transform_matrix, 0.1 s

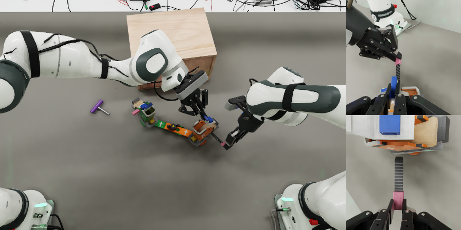R 204 -239 115, -40 42 -81, 44 -69 -57, 17. L 302 -143 177, -57 -54 -62, -63 77 -8, 9. Camera -60 -3 1028, 40 -3 -92, -3 -100 2
right matrix: 0.802 0.439 -0.404 0.204 0.589 -0.691 0.419 -0.239 -0.095 -0.574 -0.813 0.115; gripper: 0.017
left matrix: -0.526 -0.632 -0.569 0.302 -0.347 0.770 -0.535 -0.143 0.776 -0.084 -0.625 0.177; gripper: 0.009

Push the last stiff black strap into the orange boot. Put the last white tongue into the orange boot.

right matrix: 0.802 0.439 -0.405 0.204 0.589 -0.691 0.419 -0.239 -0.096 -0.574 -0.813 0.115; gripper: 0.000
left matrix: -0.525 -0.633 -0.569 0.301 -0.352 0.770 -0.533 -0.140 0.775 -0.080 -0.627 0.176; gripper: 0.000
